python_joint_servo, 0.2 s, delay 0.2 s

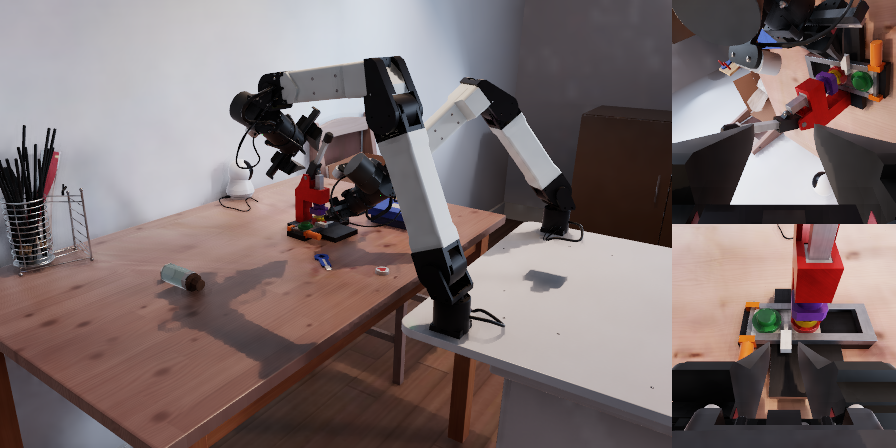R joints 49 131 88 -6 43 37, 438 36 59, 82 -6 -56, -8 -100 -1, 26. L joints -3 112 104 -64 55 5, 420 146 226, 15 -83 -54, 33 56 -76, 44. Camera -343 1109 502, 55 -77 -33, -81 -58 1
right.servo_j([0.858, 2.286, 1.531, -0.105, 0.747, 0.642])
right.gripper.move(0.026)
left.servo_j([-0.045, 1.950, 1.823, -1.119, 0.966, 0.081])
left.gripper.move(0.044)

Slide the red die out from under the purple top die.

right.servo_j([0.833, 2.339, 1.556, -0.070, 0.722, 0.608])
left.gripper.move(0.045)
